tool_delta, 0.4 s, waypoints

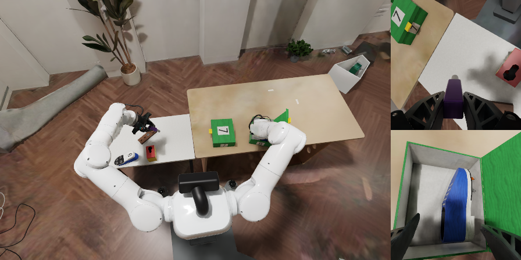R 418 1217 640, 33 87 36, 94 -28 -19, 78. L -281 1082 607, 42 89 16, -67 42 -61, 20. Camera 1316, -2 88 48, 100 2 0

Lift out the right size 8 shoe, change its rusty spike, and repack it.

R497507504499500504501 L500500500500500500480
